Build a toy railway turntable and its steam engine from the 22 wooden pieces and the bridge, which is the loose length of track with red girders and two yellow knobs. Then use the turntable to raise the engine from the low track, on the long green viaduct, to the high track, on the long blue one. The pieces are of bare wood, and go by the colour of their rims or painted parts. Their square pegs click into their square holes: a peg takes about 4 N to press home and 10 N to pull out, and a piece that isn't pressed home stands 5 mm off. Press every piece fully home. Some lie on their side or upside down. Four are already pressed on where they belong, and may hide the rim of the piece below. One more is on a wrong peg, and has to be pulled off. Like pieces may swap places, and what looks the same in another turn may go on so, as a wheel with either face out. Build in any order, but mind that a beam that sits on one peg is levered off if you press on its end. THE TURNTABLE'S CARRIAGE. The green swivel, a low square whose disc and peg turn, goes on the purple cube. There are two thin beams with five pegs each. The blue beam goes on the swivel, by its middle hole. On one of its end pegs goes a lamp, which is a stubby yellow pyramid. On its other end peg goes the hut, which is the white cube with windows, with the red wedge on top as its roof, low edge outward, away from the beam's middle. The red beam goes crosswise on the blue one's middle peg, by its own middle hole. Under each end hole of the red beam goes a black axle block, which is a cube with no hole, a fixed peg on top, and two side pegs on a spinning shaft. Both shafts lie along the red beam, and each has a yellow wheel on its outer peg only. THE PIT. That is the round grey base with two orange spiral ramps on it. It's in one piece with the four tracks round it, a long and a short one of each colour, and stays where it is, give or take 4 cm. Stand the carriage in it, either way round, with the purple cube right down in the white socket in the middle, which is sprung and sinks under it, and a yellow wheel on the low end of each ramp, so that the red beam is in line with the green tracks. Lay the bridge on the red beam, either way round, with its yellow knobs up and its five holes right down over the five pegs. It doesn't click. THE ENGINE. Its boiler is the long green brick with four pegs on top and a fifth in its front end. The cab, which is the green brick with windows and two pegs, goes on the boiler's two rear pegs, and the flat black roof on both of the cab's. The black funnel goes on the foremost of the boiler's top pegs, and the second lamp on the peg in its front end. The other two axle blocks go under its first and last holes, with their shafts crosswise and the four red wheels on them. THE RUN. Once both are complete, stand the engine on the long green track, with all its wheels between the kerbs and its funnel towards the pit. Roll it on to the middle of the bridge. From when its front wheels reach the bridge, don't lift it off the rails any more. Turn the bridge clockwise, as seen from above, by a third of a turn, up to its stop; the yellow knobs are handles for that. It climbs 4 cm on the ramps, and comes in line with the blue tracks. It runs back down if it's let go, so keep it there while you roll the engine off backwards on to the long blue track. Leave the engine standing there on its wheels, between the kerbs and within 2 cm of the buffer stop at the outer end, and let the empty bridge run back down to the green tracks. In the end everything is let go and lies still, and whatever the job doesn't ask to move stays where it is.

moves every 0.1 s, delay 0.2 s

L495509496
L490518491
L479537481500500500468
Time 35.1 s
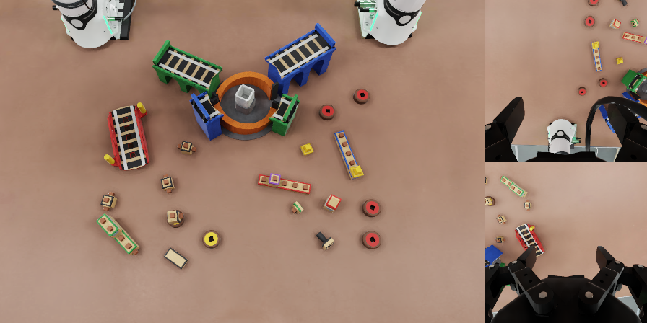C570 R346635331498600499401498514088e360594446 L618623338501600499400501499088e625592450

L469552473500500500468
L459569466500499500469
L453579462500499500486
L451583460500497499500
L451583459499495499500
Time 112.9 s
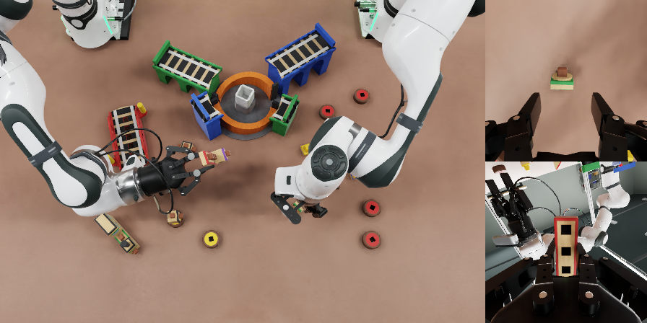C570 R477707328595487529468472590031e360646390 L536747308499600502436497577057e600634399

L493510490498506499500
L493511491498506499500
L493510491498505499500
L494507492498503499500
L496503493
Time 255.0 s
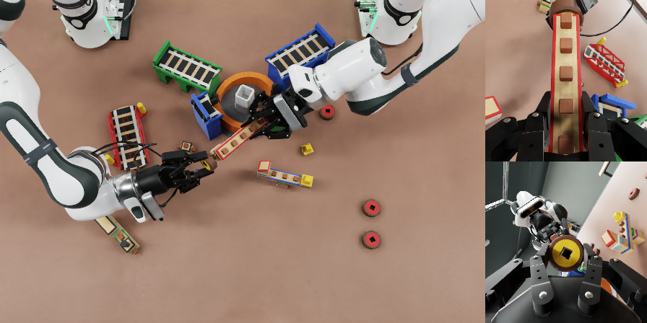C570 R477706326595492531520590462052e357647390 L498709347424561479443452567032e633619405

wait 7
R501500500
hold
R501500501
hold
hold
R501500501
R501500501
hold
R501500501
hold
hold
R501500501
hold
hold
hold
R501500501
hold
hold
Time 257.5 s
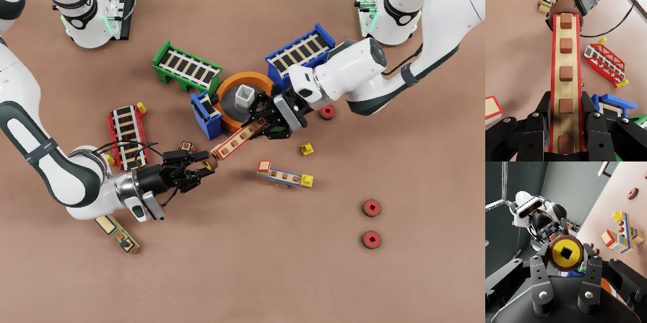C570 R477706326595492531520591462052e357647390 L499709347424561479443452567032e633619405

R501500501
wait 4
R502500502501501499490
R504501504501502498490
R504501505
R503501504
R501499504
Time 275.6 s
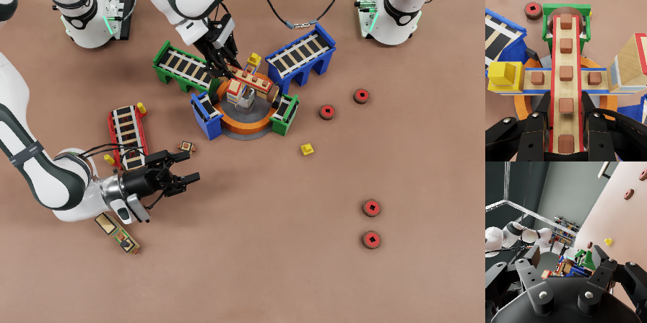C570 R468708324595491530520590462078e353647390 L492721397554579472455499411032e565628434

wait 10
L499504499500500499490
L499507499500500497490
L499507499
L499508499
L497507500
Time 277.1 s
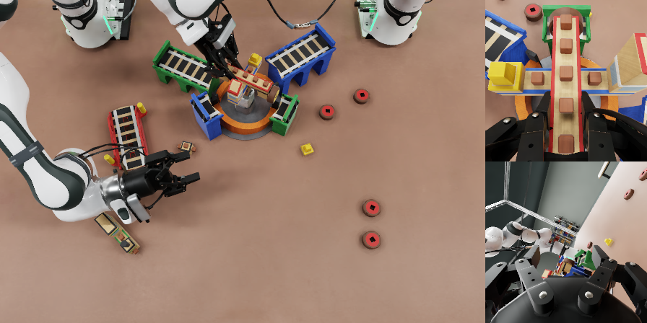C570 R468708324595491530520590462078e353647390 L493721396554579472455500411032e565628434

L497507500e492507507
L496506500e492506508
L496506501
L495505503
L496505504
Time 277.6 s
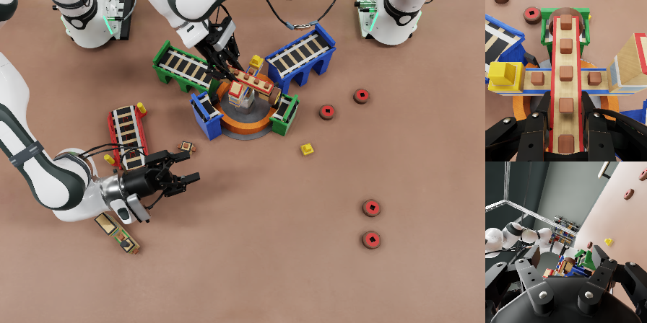C570 R468708324595491530520590462078e353647390 L493722395556577471454499411032e564629435

L499504502
L501502499
L502501499
Le500496506
Le500495507
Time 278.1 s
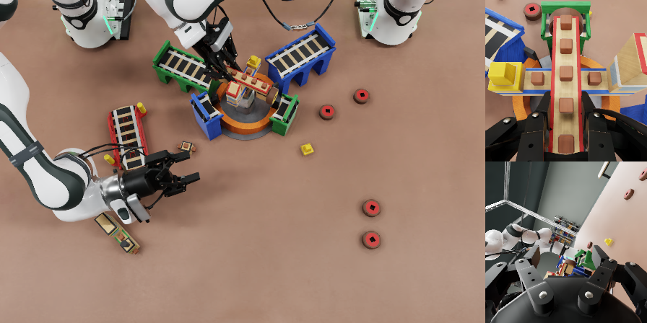C570 R468708324595491530520590462078e353647390 L492724396556578472455500411032e563630436

hold
L499498500
hold
L501499499
L502499498
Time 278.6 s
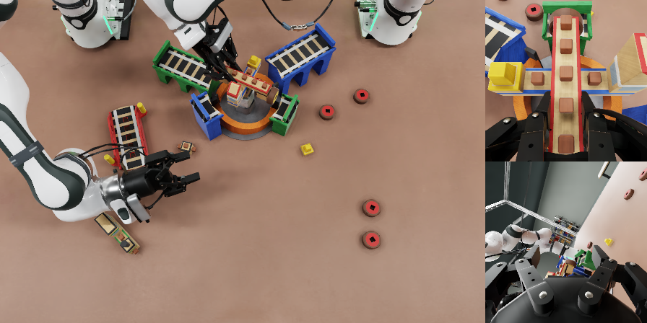C570 R468708324595491530520590462078e353647390 L492724397557577472455501411032e562630437

L502501499
L503502500e501494507
L503504501e500495507
L503505501
L503507502
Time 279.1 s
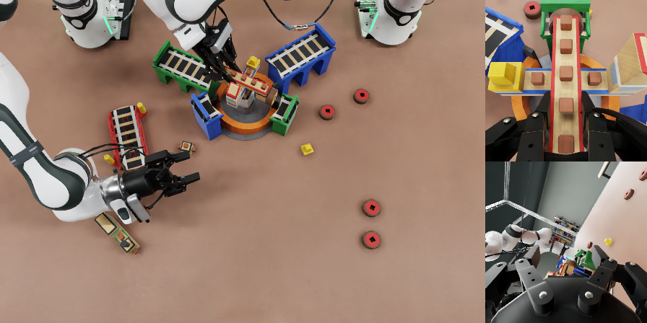C570 R468708324595491530520590462078e353647390 L491724396556578473456501410032e562630438

L503509503
L503509503
L503507503
L503506503
L503505503
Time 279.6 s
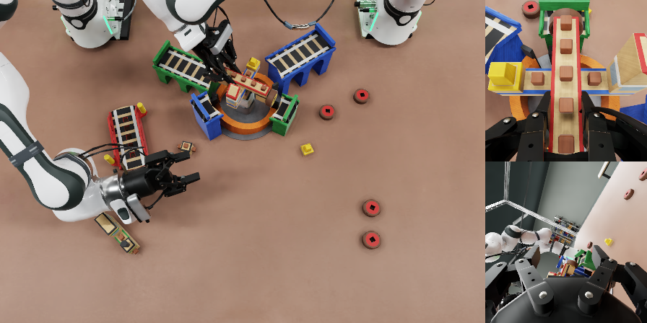C570 R468708324595491530520590462078e353647390 L491725396556578472455500411032e561630439

L503504502
L502503502
hold
hold
hold
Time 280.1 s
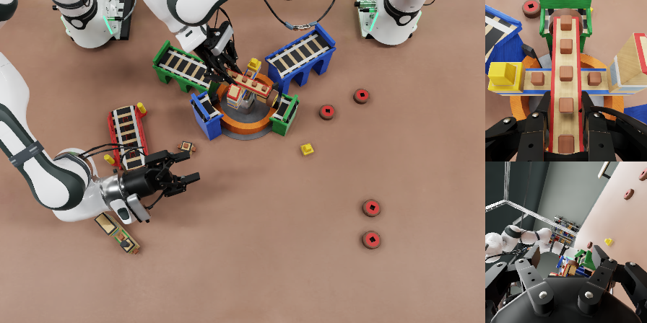C570 R468708324595491530520590462078e353647390 L492727396556578472454501411032e561630439

hold
L500501500
L500504500499501501490
L500508500
L500512500
L500514500
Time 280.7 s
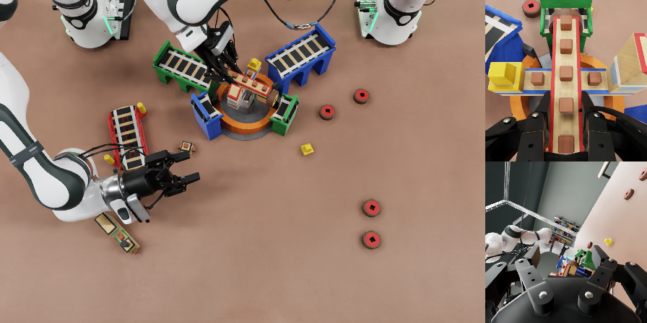C570 R468708324595491530520590462078e353647390 L492727396556578472454501411032e561630439

L500516499
L500518499500502500490
L500520499e494507505
L499522499e492509505
L499523500
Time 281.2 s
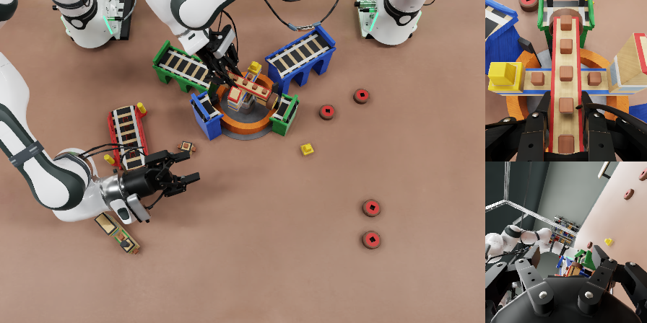C570 R468708324595491530520590462078e353647390 L492731397555579471453500411032e562630439

L498522501
L498522501
L498523500
L498523500
L498521501e489514505
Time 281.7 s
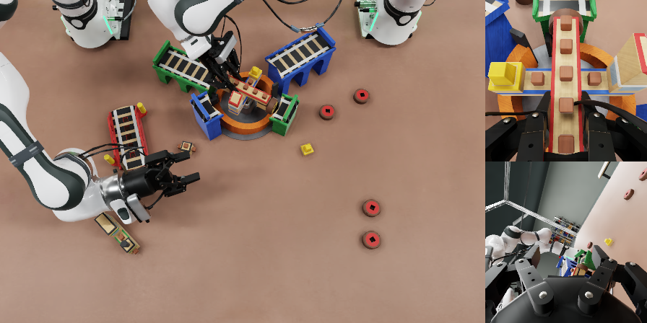C570 R468708324595491530520590462078e353647390 L493737396554579470453499412032e560631440

L498519501e489514506
L498516501
L498514501
L498514501
L498514500
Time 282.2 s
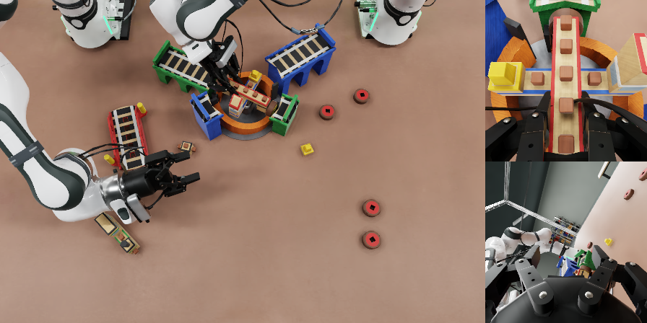C570 R468708324595491530520590462078e353647390 L493742396554579470453499412032e559632441

L498513500
L498513500
L498513500e491511506
L498513500e491511507
L498513500
L498512500
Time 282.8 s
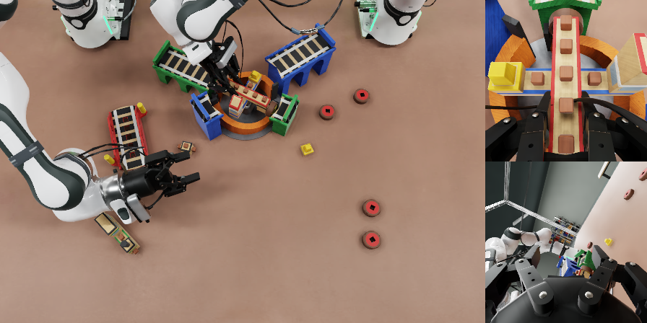C570 R468708324595491530520590462078e353647390 L493742396554579470453498412032e558633442

L498508500
L499503500
hold
hold
hold
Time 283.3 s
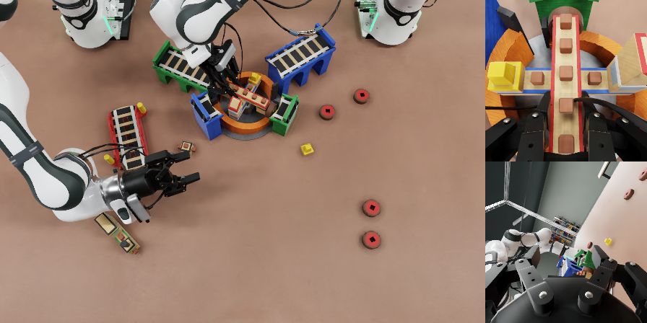C570 R468708324595491530520590462078e353647390 L492745396555578470452500412032e557635443

hold
L499500500500500500514
L499500500500500500513
L499500500500500500513
L499499500499500500508
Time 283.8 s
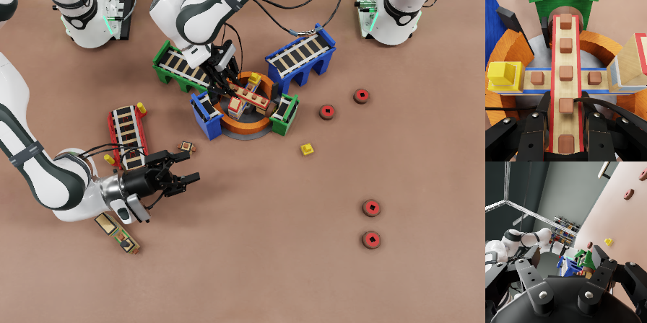C570 R468708324595491530520590462078e353647390 L492745396555578470452500412035e557635443

R494503505500499506500 L492488502
R488507510499499512500 L486477505
R478512519498500524460 L479462510
R469515527497500535460 L476453514
R461517537496501546460 L494437514500500500531e508476517
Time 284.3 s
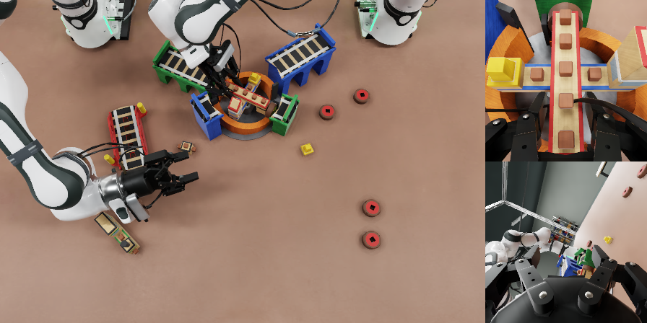C570 R467708325595495529517592463076e354643392 L491745397555578471453500412045e556636443

R454516544495501553472 L514426512500500500531e523455517
R451516547494503557487 L547424505500501500530
R450517547493505558495 L575423501500501500517
R450517546492506558500 L597436500508507500500
R450517544491507556500 L609450500515513500500
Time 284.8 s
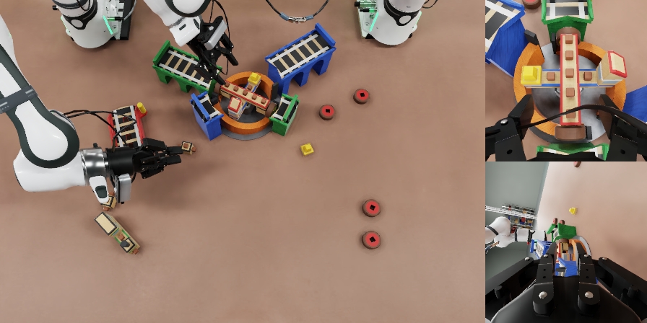C570 R453714336583550525461585464030e360616411 L491722400555578470452500412076e562626448

R450516542490508554500 L612468500522519501500
R450516539488509552500 L613481501525523502500
R449517538487510549500 L609493504526526503500
R450517536486509546500 L605501506527528505500
R452519535488506535500 L600508508526530506500
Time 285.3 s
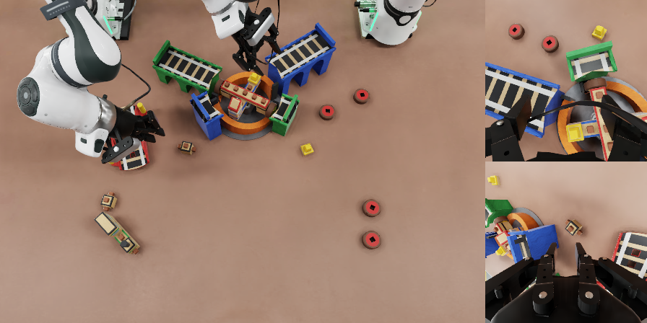C570 R437720351539591514415541467030e370599435 L519710397551583479437521425076e585604450

R454521532489504526500 L596513508526531508500
R459530526492500515500 L591519508525532509500
R462537522494498508500 L587524509525533510500
R475537512495497504500 L583529510524533512500
R486533504496496503500 L579533511523533513500
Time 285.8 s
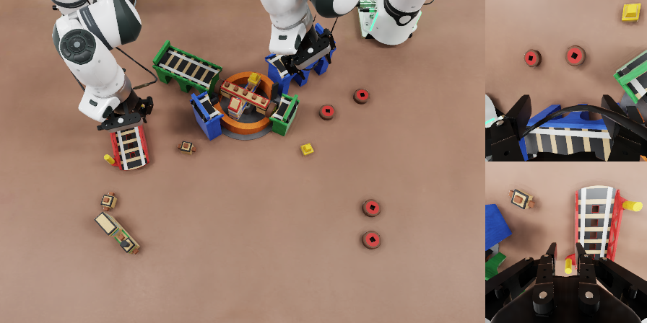C570 R420730366503600503403504475030e372594448 L551714395541591495413537466076e610593456

R497524497497495502500 L574539512522534514500
R505519492497495502500 L569542513521534515500
R508513489498495501500 L562547515519534517500
R509509489498495501500 L556550516518533517500
R509506489498495501500 L543547517515529516500
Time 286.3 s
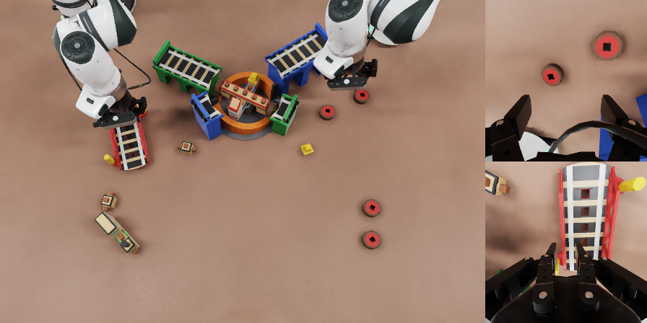C570 R413740370501600501403501476030e372595447 L578729393528596510405526518076e622591457

R509503489498495501500 L532545517513524513500
R509502489497495501500 L519538516509518509500
R509502489497495501500 L512533514506513506500
R508503490498496501500 L507527513503508503500
R508503493 L505522513502505502500
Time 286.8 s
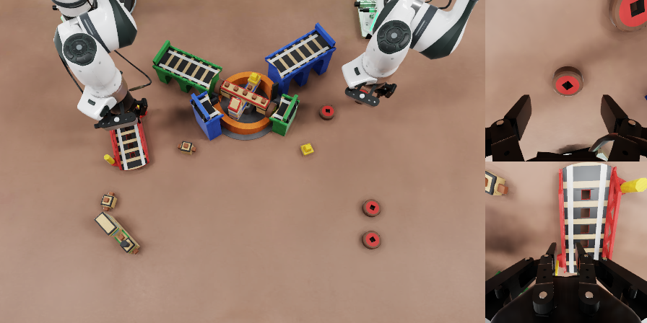C570 R413741370500600501403500475030e372595446 L592744395515597521414503550076e622592453

R506502496 L504515513
R504501498 L502509513
L501505513
L500502513
R499498502 L500502512
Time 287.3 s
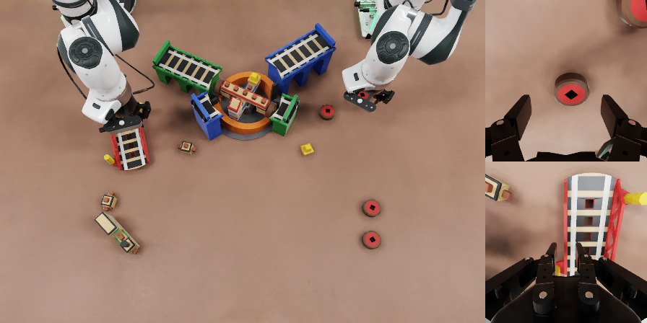C570 R415742367500600500404500472030e372596443 L593750396515596522416501555076e617593448

R499498502 L500502512
R498498501 L499500510
R498498501 L499498507
R497498501 L498497503
R497498501 L498495501
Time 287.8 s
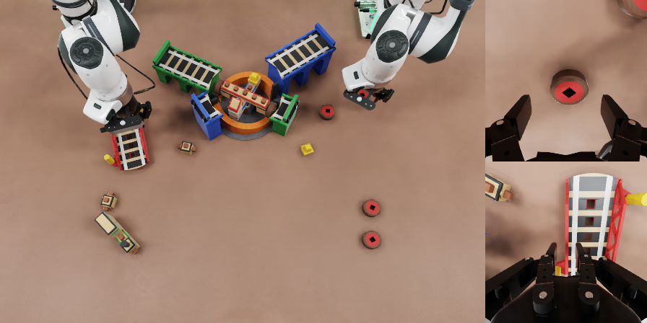C570 R416742367500600500404500472030e372596443 L594751398515596522417500555076e617593448

R497498501 L498495500
R497498501 L498496501
R497498501 L500498501
R497498501
R497498501
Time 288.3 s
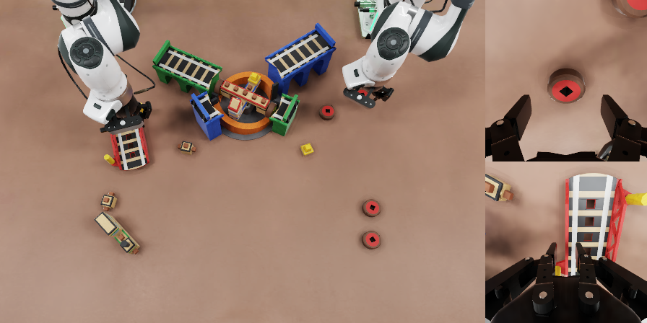C570 R416742367500600500404500472030e372596443 L593750399513597521417499555076e618593449

R497499501
R497499502
R498500502
hold
hold
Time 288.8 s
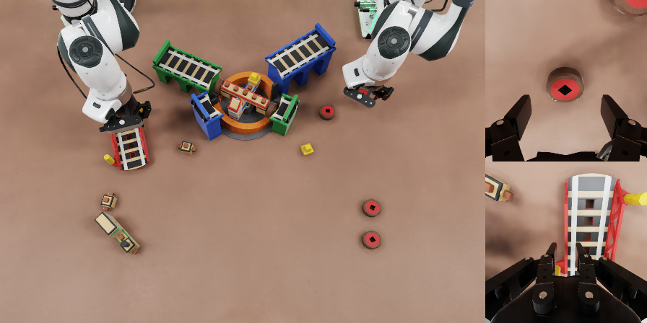C570 R415742368500600499404499472030e372596443 L593750399513597522417499555076e619593450

hold
L501500498
L501500498
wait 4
R501507499
R501514499
R501520499
R502527499
R503529497
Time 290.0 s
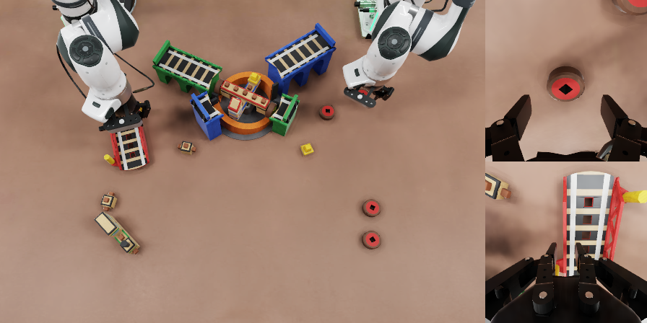C570 R415742368499600499404499471030e372596443 L593750399514597522417499555076e619593449

R503530497
R504526496
R505523496
R505518496
R506514496
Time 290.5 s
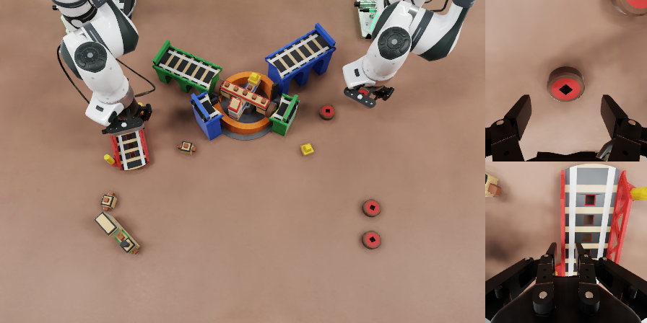C570 R414749369498600499404498472030e372598438 L593750399514597522417499555076e619593449

R506512495
R506510495
R507509495
R507509495
R507509496
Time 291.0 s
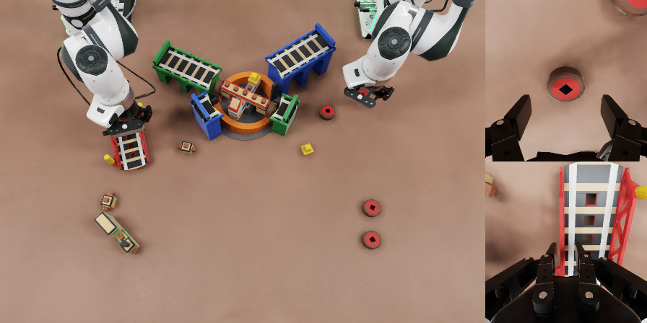C570 R413751369499600499404499472030e372599435 L593750399514597522417499555076e619593449

R506509496
R505507497501500499470
R503504497501500499470
R501501498500500499473
R500498499500500500489
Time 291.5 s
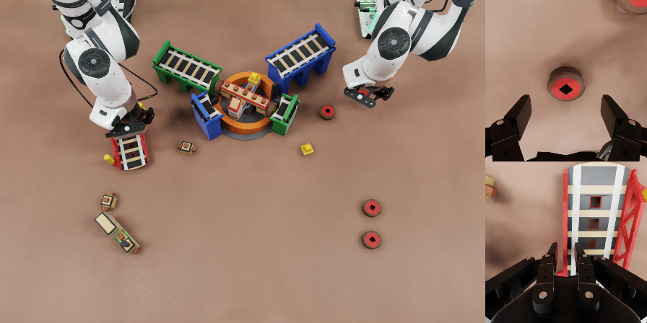C570 R415753368500600500404499472019e373600433 L593750399514597522417499555076e618593449

R499498500500500500494
R499498501500500500494
R499498501500500500494
R499498501
R499498501
R499498501
R499498501
R499498501
R499498501
R499498501
R499498501
R499498501
R499498501
R499488501
R499479501
R502460503500497500494
R506445506500494500494
R523429513500490500494
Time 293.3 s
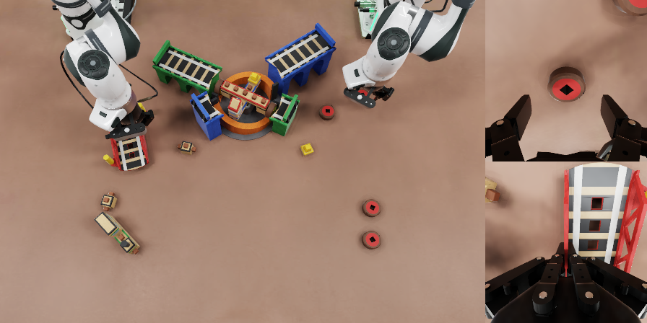C570 R416750367500600500404500472006e373599437 L593750399514597522417499555076e618593449

R537420519499487501494
R554419526499484501494
R565423530499483500494
R574433534500482499494
R578441534501482499494
